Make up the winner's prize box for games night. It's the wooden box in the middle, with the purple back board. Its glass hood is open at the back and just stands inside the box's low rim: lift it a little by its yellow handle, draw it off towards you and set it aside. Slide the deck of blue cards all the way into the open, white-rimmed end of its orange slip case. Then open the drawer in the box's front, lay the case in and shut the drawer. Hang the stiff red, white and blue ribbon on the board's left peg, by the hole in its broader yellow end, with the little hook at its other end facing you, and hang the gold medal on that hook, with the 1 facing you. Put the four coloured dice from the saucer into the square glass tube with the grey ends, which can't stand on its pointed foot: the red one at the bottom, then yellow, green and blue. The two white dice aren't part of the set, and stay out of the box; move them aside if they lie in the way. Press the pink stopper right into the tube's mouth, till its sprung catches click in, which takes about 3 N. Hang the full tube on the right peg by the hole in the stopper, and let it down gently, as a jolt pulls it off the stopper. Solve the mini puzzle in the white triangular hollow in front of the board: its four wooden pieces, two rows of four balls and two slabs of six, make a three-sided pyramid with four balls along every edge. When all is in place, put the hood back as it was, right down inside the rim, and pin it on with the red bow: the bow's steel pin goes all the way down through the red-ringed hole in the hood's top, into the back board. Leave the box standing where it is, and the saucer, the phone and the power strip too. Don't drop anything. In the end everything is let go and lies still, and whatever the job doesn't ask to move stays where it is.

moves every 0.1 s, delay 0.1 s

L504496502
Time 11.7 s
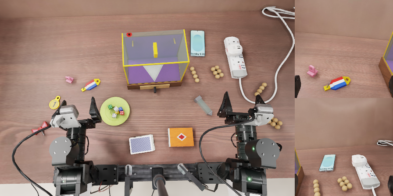C573 R579645300507502600600504493096 L443652299491512599599494510097

L508492504499501500500
L527483514495500500488
L543470523492499500488
L549462529490495501483
L541462530490489502489
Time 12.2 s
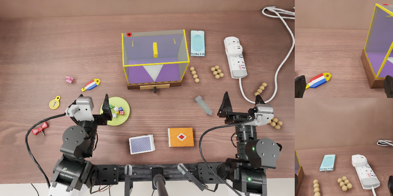C573 R579645300507502600600504493096 L462650305504528596600497497079

L540459531492487501485
L544456532493488499489
L549455533494490497488
L553454533495492495493
L557455533495494494491
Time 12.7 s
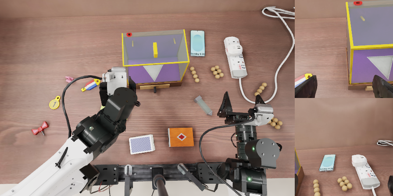C573 R579645300507502600600504493096 L484640317495549587600506503058

L561458533493496494493
L558464532493497494490
L556468531494497493493
L539482529496497493500
L525493528498497493500
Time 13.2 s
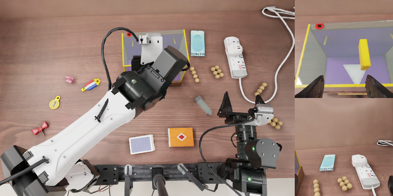C573 R579645300507502600600504493096 L506630330493560579600505506046

L511506520500498495500
L505513516501499497500
L501509511
L498511505
L499508503
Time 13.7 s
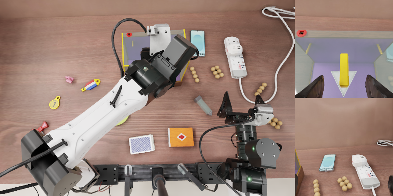C573 R579645300507502600600504493096 L510632334495560579600500506046

L499506504
L499506504
L499506504
L499506503
L499503501
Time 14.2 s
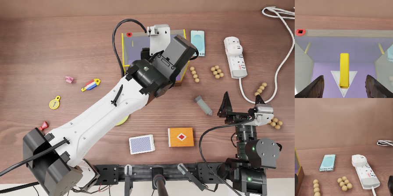C573 R579645300507502600600504493096 L510633335494561579600501507046

hold
hold
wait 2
L500502503
L500504505
L499508508501500501500
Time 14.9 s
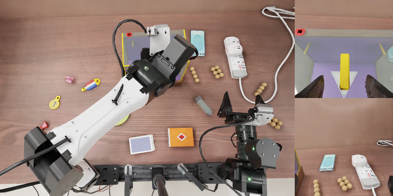C573 R579645300507502600600504493096 L509633336494560580600500507046

L499511508
L499512507
L499509505
L500508503
L500509502
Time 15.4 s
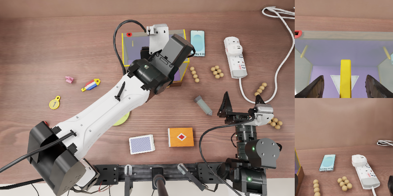C573 R579645300507502600600504493096 L509637339494559580600501507046

L501510502
L500509501
L500506500
L501503500
hold
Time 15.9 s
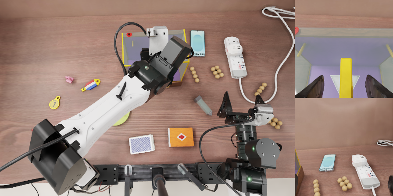C573 R579645300507502600600504493096 L509639339494560580600501507046

hold
L501501500500500500460
L501500500500500500460
L500500500500500500477
L500500500500500500488
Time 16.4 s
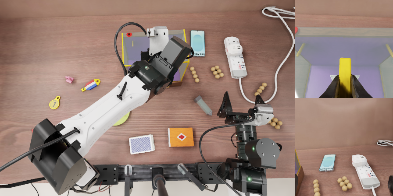C573 R579645300507502600600504493096 L509640339494560580600501507012

L500500500500500500488
L500500500500500500488
L502491501501500499490
L505482501502501498490
L505478501
L504474501
L503475500502501499490
L502477499
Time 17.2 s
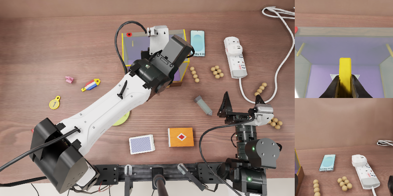C573 R579645300507502600600504493096 L509640339493562579600502507012

L501477500503501499490
L501477500503501499490
L501477500503501499490
L501477500503501499490
L501477500504501499490
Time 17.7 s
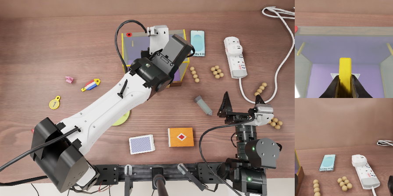C573 R579645300507502600600504493096 L509640339493562578600502507012

L501477500504501499490
L501477501504501499490
L501478501504501499490
L501480501504501499490
L500483501504500498490
